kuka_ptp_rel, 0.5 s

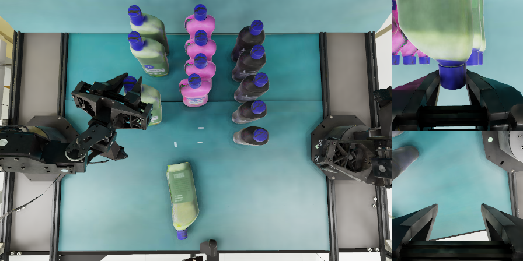R joints 9 -36 31 1 95 113, -29 -295 241, 0 0 -100, -27 -96 0, 55. L joints -3 -14 35 63 67 80, 147 142 232, 80 -26 -54, 32 95 2, 26. Camera -2 3 701, 8 -1 -100, 0 -100 1

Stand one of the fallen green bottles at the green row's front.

L: PTP_REL {A1 0.04, A2 0.02, A3 0.08, A4 0.22, A5 -0.33, A6 0.18}
L: GRIP(0.0)
